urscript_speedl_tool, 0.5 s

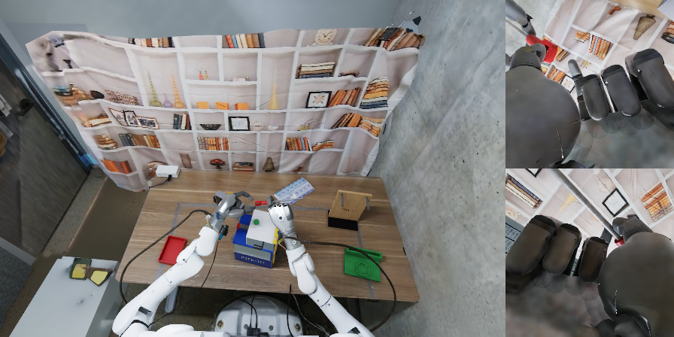R 70 963 627, -4 35 93, 7 93 -35, 2, tips -46 -151 231, -46 -160 230, -21 -135 138, -1 -137 134, 13 -143 127. L -15 963 611, 88 42 19, -25 9 96, 35, tips -65 143 219, -65 187 218, -33 154 123, -15 157 118, 1 164 112. Camera 1343, -1 77 64, 100 1 0

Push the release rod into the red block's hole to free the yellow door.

speedl(in_tool([-0.001, -0.001, -0.001, 0.00, 0.00, 0.00]), a=5) # right
rq_move(255) # right
set_thumb([0.000, 0.000, 0.000]) # right
set_index([0.000, 0.000, 0.000]) # right
set_middle([0.000, 0.000, 0.000]) # right
set_ring([0.000, 0.000, 0.000]) # right
set_little([0.000, 0.000, 0.000]) # right
speedl(in_tool([-0.027, -0.012, 0.053, -0.07, 0.02, 0.09]), a=5) # left
rq_move(157) # left
set_thumb([-0.001, -0.002, 0.000]) # left
set_index([0.000, 0.000, 0.000]) # left
set_middle([0.000, 0.000, 0.000]) # left
set_ring([0.000, 0.000, 0.000]) # left
set_little([0.000, 0.000, 0.000]) # left
